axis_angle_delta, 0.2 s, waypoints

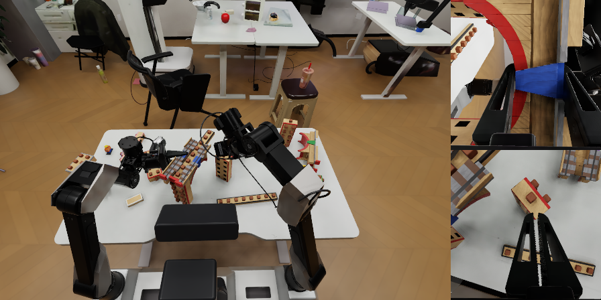R 361 -88 265, 62 19 -76, 30 -96 0, 4. L 362 68 206, 12 -99 -2, 2 -2 100, 38. Camera -86 -54 804, 62 -4 -78, -4 -100 1

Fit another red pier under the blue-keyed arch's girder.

right position: 0.0 0.0 0.0; rotation: 0.97 -0.21 -0.10 0.2; gripper: 0.3
left position: -2.7 -4.4 0.0; rotation: -0.03 -0.06 -1.00 1.2; gripper: 0.0
